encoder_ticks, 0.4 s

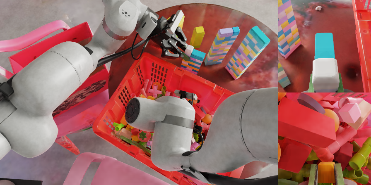R joints 38 16 16 -135 -32 114 99, 290 -236 64, 6 -63 -77, -36 -73 58, 24. L joints -54 65 34 -54 -96 103 109, 541 -194 175, -33 -81 -49, -93 37 1, 24. Camera 102 -74 878, 37 6 -93, 6 -100 -4
2477,2233,2232,513,1684,3345,3178,24,1429,2789,2433,1434,957,3219,3285,24

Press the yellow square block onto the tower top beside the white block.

2479,2236,2232,516,1672,3341,3183,0,1428,2792,2435,1434,959,3223,3287,0
